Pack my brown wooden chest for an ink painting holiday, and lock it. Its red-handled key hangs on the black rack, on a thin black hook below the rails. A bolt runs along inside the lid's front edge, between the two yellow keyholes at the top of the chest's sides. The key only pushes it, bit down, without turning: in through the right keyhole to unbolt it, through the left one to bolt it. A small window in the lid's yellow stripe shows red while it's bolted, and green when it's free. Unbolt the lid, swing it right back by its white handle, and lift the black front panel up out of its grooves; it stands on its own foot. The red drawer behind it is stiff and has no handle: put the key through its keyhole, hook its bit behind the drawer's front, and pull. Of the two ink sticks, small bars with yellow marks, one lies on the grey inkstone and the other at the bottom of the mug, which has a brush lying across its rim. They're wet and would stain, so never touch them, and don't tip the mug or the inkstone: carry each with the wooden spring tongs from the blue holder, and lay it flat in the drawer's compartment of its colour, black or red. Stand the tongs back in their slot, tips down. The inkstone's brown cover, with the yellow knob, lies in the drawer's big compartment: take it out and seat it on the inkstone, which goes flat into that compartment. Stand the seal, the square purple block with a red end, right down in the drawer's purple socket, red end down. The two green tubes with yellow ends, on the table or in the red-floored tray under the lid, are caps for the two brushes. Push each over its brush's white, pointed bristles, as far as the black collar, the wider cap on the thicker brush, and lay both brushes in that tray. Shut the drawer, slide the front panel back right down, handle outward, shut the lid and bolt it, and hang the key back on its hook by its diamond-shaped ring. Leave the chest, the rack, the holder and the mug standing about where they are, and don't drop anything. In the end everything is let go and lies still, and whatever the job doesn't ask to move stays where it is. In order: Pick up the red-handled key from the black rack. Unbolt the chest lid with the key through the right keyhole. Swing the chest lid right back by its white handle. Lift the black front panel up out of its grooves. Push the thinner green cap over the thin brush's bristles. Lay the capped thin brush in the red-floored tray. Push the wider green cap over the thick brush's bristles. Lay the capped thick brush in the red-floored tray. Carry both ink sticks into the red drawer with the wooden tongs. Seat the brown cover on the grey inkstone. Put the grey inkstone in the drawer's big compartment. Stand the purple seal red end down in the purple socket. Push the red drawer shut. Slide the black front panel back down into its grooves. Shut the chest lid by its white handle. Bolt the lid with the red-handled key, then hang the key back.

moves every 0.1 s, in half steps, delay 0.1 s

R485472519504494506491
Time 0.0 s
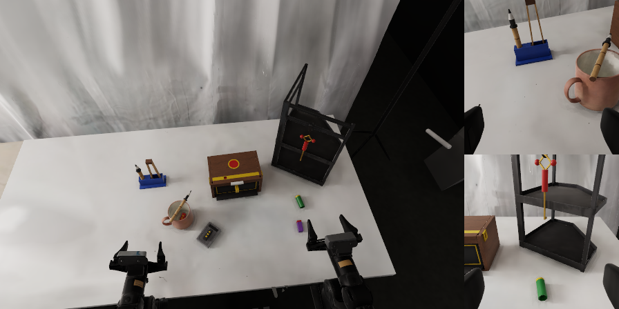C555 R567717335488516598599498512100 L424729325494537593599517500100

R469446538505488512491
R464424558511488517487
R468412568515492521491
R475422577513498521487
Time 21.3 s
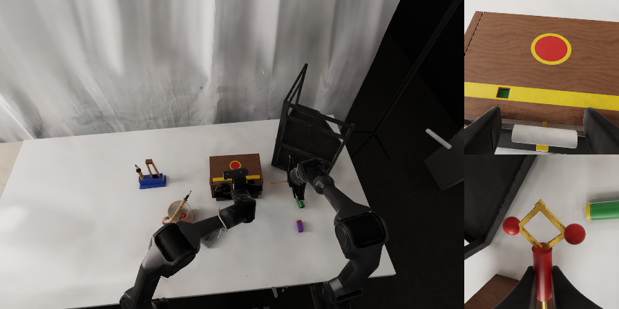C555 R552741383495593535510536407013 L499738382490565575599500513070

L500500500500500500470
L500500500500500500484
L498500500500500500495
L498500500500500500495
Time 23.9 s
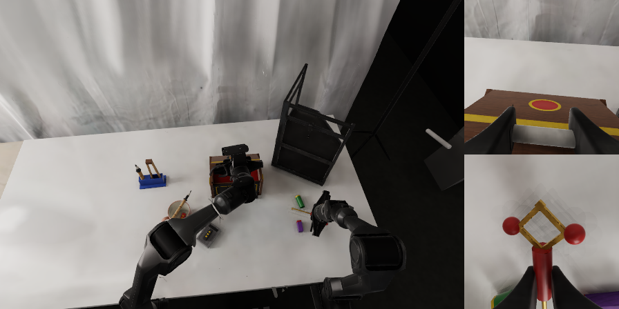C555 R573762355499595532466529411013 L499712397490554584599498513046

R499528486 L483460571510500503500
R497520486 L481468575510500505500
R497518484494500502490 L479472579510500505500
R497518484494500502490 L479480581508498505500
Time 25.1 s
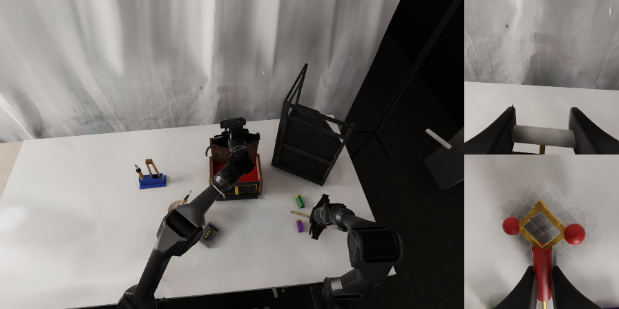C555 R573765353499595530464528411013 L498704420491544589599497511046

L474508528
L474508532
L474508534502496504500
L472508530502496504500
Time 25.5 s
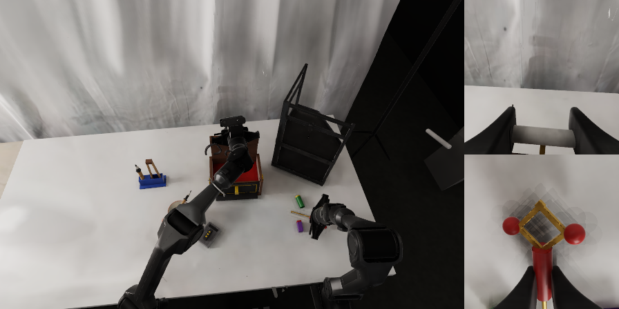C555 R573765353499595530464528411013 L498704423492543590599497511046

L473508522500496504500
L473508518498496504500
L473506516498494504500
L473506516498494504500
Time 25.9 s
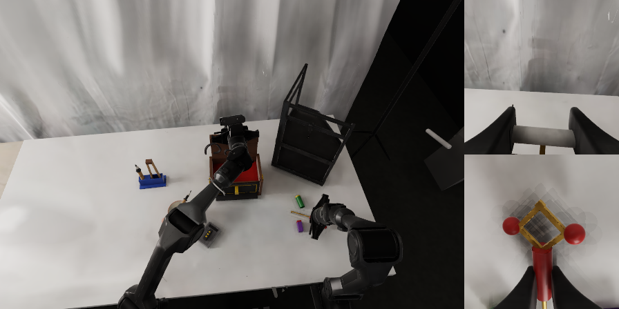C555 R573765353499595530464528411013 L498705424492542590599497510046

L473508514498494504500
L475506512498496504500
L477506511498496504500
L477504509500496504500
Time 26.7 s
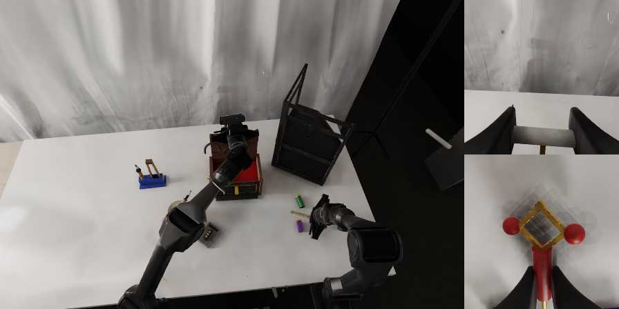C555 R573765353499595530464528411013 L498705425493542590600497509046

R500500498498500500514 L480504505498494504520
R500500500500500500511 L484504503500496502512
L496502498
hold
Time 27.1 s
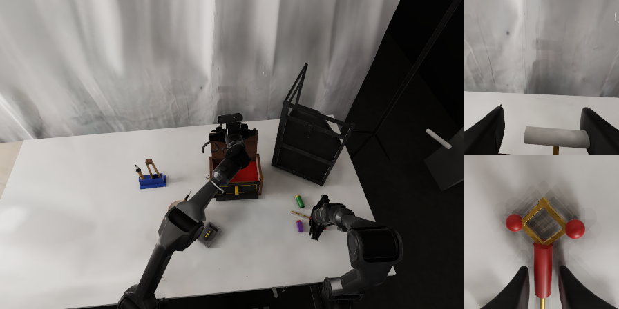C555 R573765353499596529465527410025 L496705426491542590599499511065

hold
R500472494 L502490470
R503444486 L508478442
R503444486 L508478444
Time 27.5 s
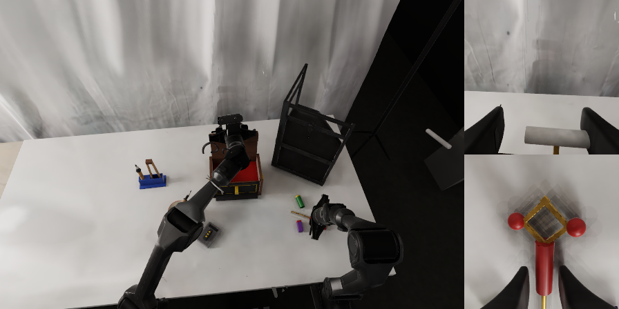C555 R573762352498595530466527410025 L496704423490542590599499511066

R505450490500492498500 L518478437494500498487
R506456498500484496500 L529478430490502495487
R506460502502482494500 L528478432490502493492
R506472504500478494500 L530498436490502493493
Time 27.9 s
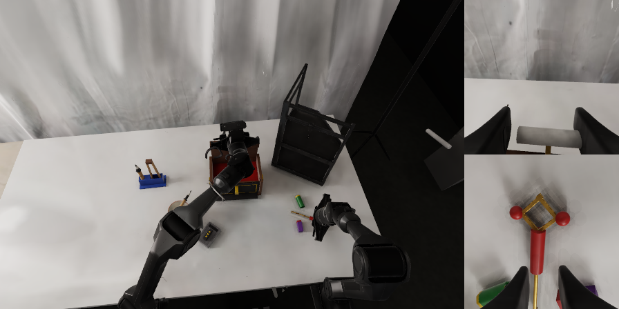C555 R573756349498596527473525407025 L497704413489547587599501512054

R506482506500474494500 L538518438491504491494
R505486508501470492500 L544532437491506489500
R505488508501470492500 L546548435489506489500
R503490508500470494500 L548556433489508489500
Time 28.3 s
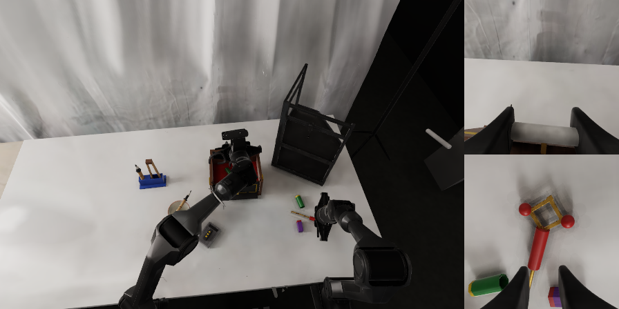C555 R573755349498597525490525404025 L498710404487553584599501514048

R505492508500470494500 L553556431491510489500
R503492510500470494500 L555552427493510490493
R503494510500470494500 L553546427493512488493
R505494508500470494500 L551544429493512488500
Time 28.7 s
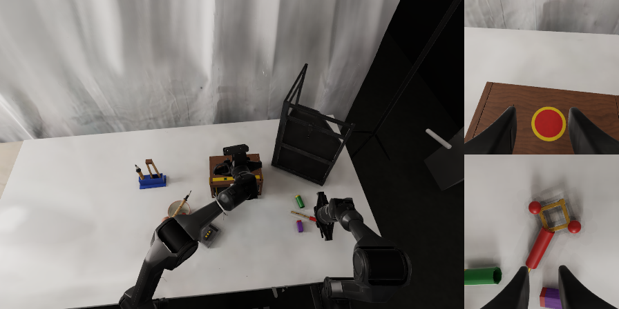C555 R574755349497597524509524403025 L498723394485560579599503517042

R505494508500480496500 L547524449497512488500
R503494508500480496500 L548524447497512488500
R503492508500478496500 L544530441497512488500
R503492508500472496500 L541540428495512488500
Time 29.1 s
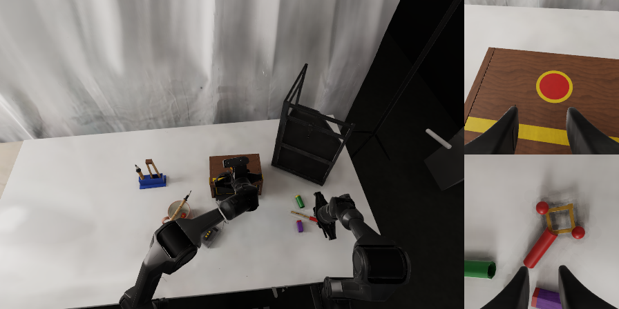C555 R574755349496597522523522405025 L497731387484563576598504518042

R503492508500480498500 L544526447497512488500
R503494508500482498500 L541522449495512488493
R503494508500482498500 L537522448495512490493
R503494510500482498500 L534532442493512490500
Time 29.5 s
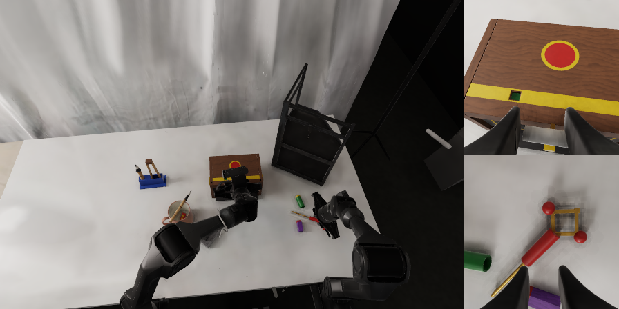C555 R574755349495598520536521409025 L497734381485565575598502517036

R503494510502484498500 L532540442492512493500
R503494508502488498500 L532546444490512495500
R503494508502492500500 L531550448488512497500
R503492510500480498500 L531546458488512497500
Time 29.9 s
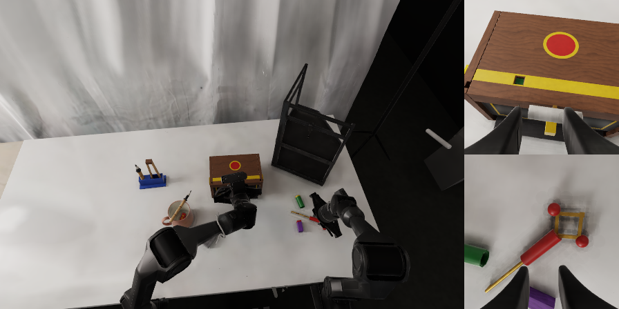C555 R574755349494598519544520413025 L497737375486565574599502516036

R503492510500468496500 L534528472492510493500
R503492510500456494500 L539512480495510490500
R503492510500454494500 L541508483497510490500
R503492510502452496500 L541508485497510490500
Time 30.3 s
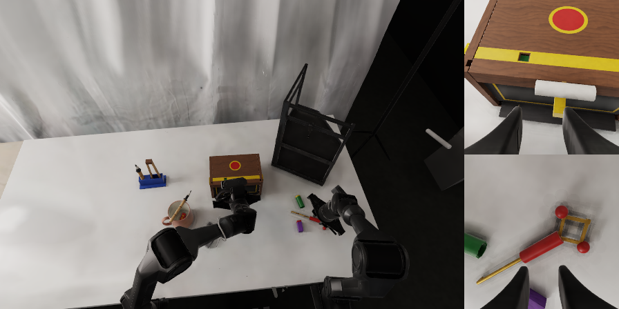C555 R574755350493598517563517424025 L496740373486567573599504516036

R503492510502452496500 L539508484497510490500
R503492510502452496500 L533506486497508492500
R503492510502452496500 L525504490498506496500
R503492510502452496500 L512502495
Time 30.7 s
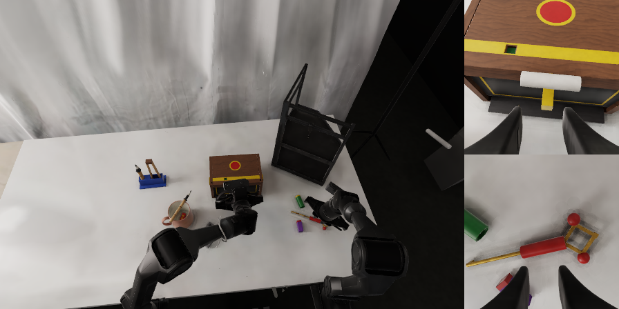C555 R575755351491598515582516445025 L500741372490569572599500513036

R501492510504452498500 L506498500
R501492510504452498500 L502496502
R501492510504452498500 L502496502
R501492510504452498500 L502496502
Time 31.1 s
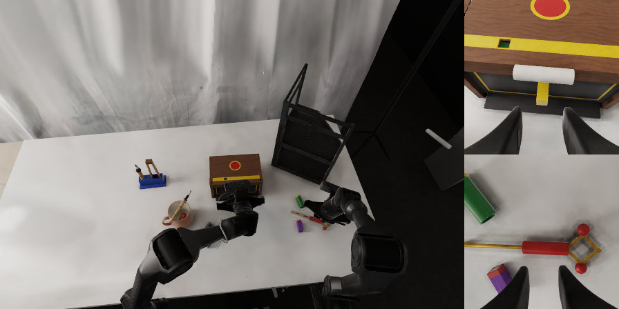C555 R574754351488599512594515470025 L501741371491569572599500512036

R501492510506452498500 L502496502
R501490512506452500500
R501490512506452500500
R501490512506452500500
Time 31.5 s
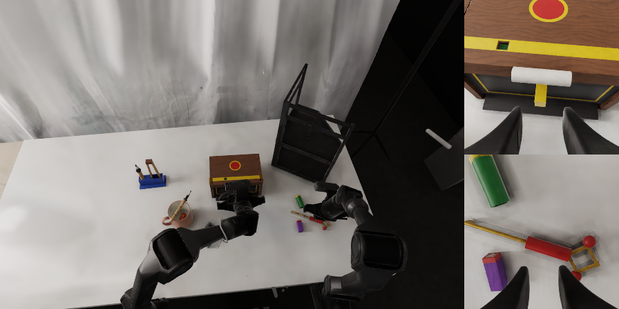C555 R574754351486598510599514498025 L501741372491568572599500512036

R501490510508452501500
R501490510508452501500
R501490512508452501500
R501490512510452503500
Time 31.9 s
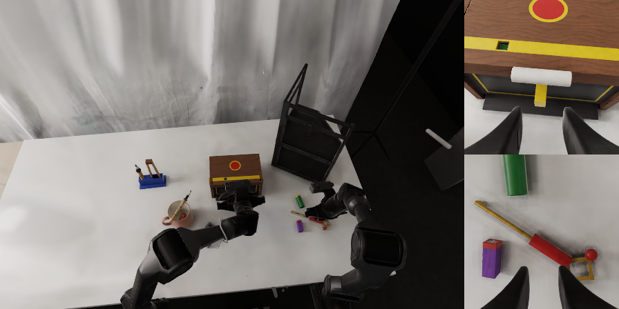C555 R574754352483598508595514527025 L501741372491568572599500512036

R501490512510452503500
R501490510510454503500
R501488510510454503500
R501488512510454503500
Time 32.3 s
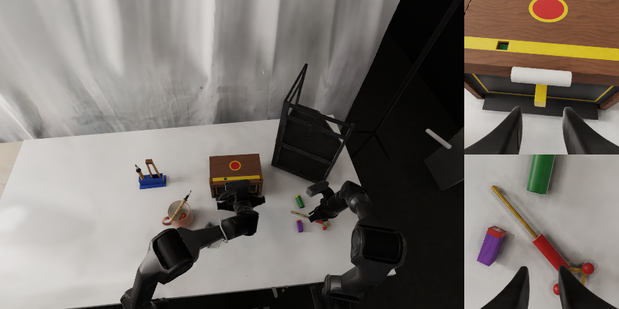C555 R574753352480598507584513553025 L501741372491568572599500512036

R501488512512452503500
R501490512512452505500
R501490510512452505500
R501490510514452505500
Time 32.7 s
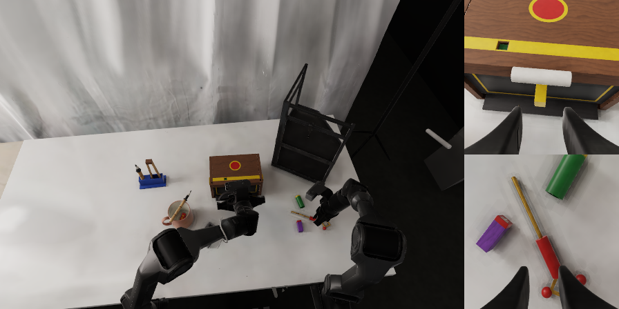C555 R573753353477597505566512575025 L501741372491568572599500512036

R499488512514454505500
R499488512514454505500
R499488512514454505500
R501490510510470505500
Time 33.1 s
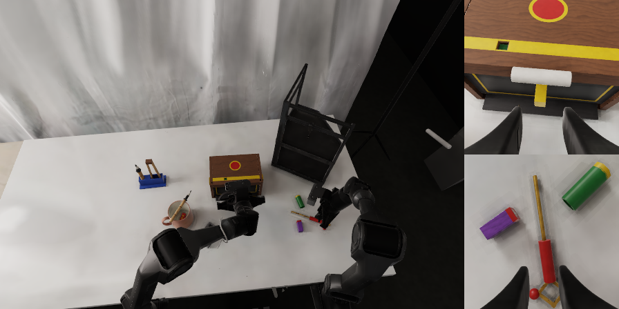C555 R573752353473596505543507590025 L501741372491568572599500512036

R501490508508484503500
R501492508
R501492508
R501492508
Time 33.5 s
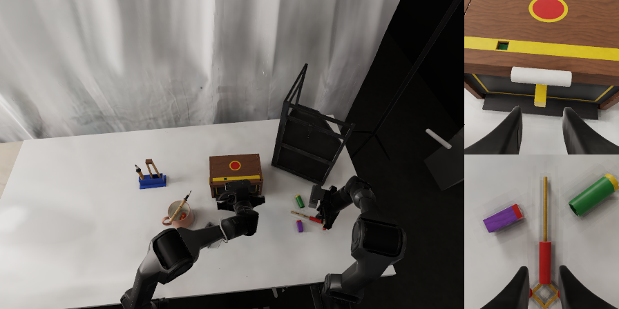C555 R573752353473596504535506593025 L501741372491568572599500512036

R501492508
R502492506
R500494504
R500496502
